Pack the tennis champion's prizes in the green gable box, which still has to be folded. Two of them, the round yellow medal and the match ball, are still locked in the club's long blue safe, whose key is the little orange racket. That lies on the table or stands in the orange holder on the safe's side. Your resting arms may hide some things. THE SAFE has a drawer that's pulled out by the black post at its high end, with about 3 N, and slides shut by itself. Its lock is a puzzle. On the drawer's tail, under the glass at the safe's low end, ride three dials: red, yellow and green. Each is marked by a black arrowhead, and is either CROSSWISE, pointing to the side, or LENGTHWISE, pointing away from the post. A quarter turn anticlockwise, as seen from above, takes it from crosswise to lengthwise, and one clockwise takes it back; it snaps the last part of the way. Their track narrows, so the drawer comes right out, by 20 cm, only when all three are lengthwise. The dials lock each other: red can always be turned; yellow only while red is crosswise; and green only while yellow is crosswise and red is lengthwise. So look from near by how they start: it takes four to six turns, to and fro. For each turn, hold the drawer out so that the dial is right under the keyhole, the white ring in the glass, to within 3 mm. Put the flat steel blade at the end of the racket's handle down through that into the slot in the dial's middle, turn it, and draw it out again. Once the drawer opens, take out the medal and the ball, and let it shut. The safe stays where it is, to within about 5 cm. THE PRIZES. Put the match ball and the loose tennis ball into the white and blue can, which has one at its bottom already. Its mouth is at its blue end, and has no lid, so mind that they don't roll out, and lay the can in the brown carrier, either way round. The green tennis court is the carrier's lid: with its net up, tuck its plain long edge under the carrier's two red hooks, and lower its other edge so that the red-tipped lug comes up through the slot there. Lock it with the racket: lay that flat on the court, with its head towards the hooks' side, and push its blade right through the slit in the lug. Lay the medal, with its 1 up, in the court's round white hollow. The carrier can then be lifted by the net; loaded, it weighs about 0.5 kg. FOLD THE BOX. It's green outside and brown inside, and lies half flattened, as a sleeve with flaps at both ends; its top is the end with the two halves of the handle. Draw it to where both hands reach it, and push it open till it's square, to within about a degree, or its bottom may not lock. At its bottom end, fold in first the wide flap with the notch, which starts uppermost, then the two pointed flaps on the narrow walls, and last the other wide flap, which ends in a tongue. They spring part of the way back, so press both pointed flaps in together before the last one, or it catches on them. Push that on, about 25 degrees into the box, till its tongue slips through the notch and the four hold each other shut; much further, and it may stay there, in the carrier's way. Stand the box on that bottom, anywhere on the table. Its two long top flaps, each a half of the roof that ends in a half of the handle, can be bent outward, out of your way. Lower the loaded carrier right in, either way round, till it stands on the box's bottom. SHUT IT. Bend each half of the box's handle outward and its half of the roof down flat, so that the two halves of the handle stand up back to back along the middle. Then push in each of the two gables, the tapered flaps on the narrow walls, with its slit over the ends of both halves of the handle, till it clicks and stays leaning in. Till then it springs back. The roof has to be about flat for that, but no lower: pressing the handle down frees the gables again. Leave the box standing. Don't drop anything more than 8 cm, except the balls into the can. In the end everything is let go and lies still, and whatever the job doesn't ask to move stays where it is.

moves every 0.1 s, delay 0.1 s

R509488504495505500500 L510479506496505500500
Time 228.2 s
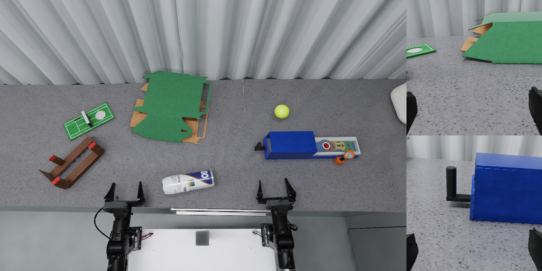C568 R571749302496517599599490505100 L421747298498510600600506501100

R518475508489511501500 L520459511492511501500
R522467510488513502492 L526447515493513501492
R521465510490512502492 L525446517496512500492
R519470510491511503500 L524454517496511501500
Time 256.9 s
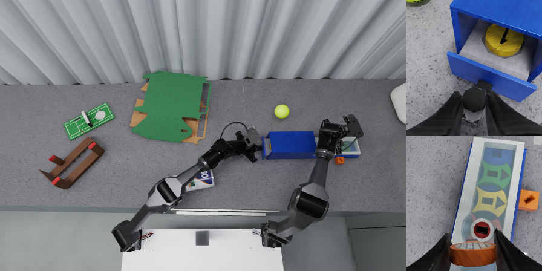C568 R635734343548585523525512404035 L557750342567567532543500410020

R512489493498501493490
R512489493498502493490
R512489493498502493490
R512489494498501493490
R511489494498501493490
R511490494498501493490
R511490494499501494490
R511490494499501494490
R511490494498501494490
R511490494498501494490
R511490494499502494490
R511491494499502494490
R511491494498501494490
R510491494498501494490
R511490494498501494490
R511491494498501494490
R511491494498501494490
R511491494499502494490
R511491494499502494490
R511491494498501494490
R511491494498501494490
R511491494498501494490
R511491494498501494490
R511490494499502494490
R511490494499502494490
R511491494498501494490
R511491494498501494490
R511491494498501494490
R511491494498501494490
R511491494498501494490
R511491494499502494490
R511491494499501494490
R511491494498501494490
R511491494498501494490
R511491494498501494490
R511491494498502494490
R511491494498502494490
R511491494498501494490
R511491494498501494490
R511491494498501494490
R511491494498501494490
R511491494498501494490
R511491494498502494490
R511491494498502494490
R510491494498501494490
R511491494498501494490
R511491494498501494490
R511491494498501494490
R511491494498501494490
R511491494498502494490
R511491494498501494490
R511491494498501494490
R511491494498501494490
R511491494498501494490
R511491494498501494490
R511491494498502494490
R511491494498502494490
R511491494498501494490
R511491494498501494490
R511491494498501494490
R511491494498501494490
R511491494498501494490
R511491494498502494490
R511491494498502494490
R511491494498501494490
R511491494498501494490
R511491494498501494490
R511491494498502494490
R511491494498502494490
R510491494498501494490
R510491494498501494490
R511491494498501494490
R511491494498501494490
R511491494498501494490
R511491494498501494490
R510491494498501494490
R511491494498502494490
R511491494498502494490
R511491494498501494490
R510491494498501494490
R510491494498501494490
R517495491495502492490
R522498489492503490490
R522498489492503490490
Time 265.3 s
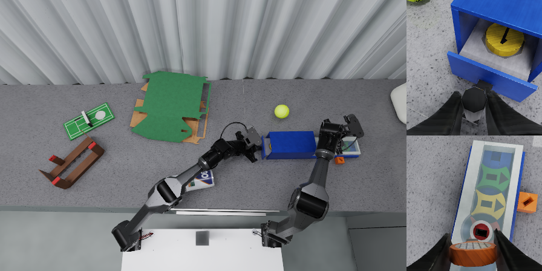C568 R635733343549584523525511404035 L557750342567567532543501410020

R519503491492502493490
R515505492493502495490
R513506493493502495490
R513503492494502495490
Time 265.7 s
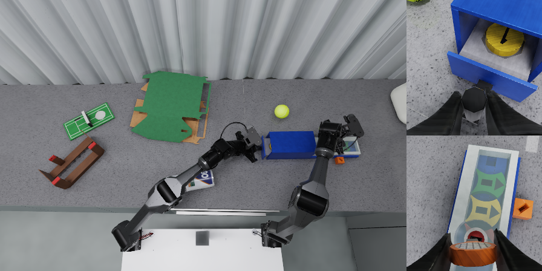C568 R637735343551584519525507403035 L557750342567567532543501410020

R513503492494502495490
R513504492494502495490
R513505492493502496490
R513505492493502496490
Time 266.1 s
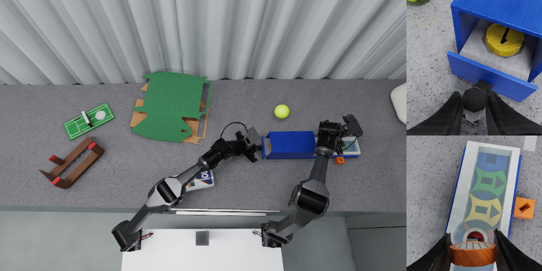C568 R638737343550585518525505403035 L557750342567567532543501410020

R512502491494502495490
R512500491494502495490
R512500491494502495490
R512500491494502495490
R512500491494502495490
R512500491494502495490
R512500491494502495490
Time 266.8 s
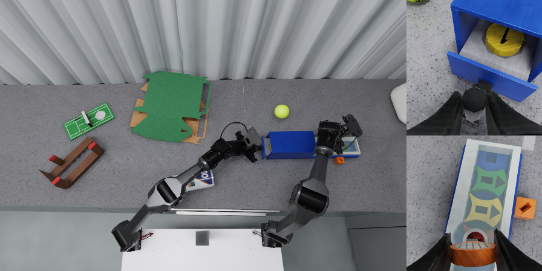C568 R638738343551585516525504403035 L557750342567567532543501410020

R510500492496502496490
R509500492496501497490
R509500492497501497490
R509500492497501497490
